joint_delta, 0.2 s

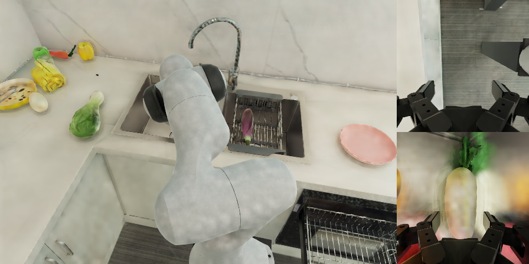R joints -59 79 -15 -67 -25 135 -1, 143 -918 50, -52 -13 -84, -85 0 53, 64. L joints 0 -40 0 -153 -1 112 44, 329 249 542, -1 -1 -100, -100 -2 1, 85. Camera 4 -4 1006, 13 -67 -73, -98 -20 1

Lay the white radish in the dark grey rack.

R495515499516499503498500
